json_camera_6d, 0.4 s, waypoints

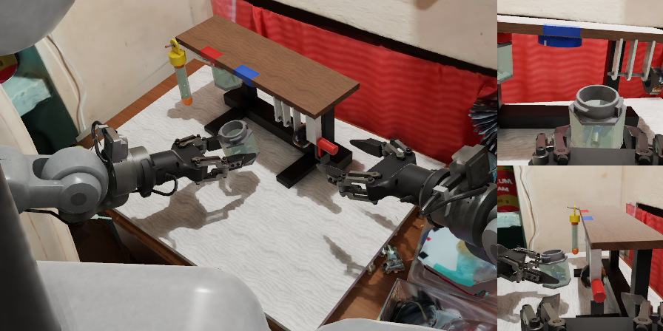R 135 -16 804, -58 -29 76, 76 -51 39, 72. L -12 -30 924, 86 -22 47, 51 48 -71, 60. Camera 736, -12 -70 -70
{"right": {"position": [0.135, -0.016, 0.804], "rotation": [-0.276, -0.809, -0.519, 0.765, -0.512, 0.392], "gripper": 0.072}, "left": {"position": [-0.012, -0.030, 0.924], "rotation": [0.066, -0.851, -0.521, 0.511, 0.477, -0.715], "gripper": 0.060}}

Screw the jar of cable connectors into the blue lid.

{"right": {"position": [0.135, -0.016, 0.804], "rotation": [-0.276, -0.809, -0.520, 0.765, -0.512, 0.391], "gripper": 0.073}, "left": {"position": [0.022, -0.091, 0.965], "rotation": [0.214, -0.776, -0.594, 0.351, 0.628, -0.694], "gripper": 0.052}}
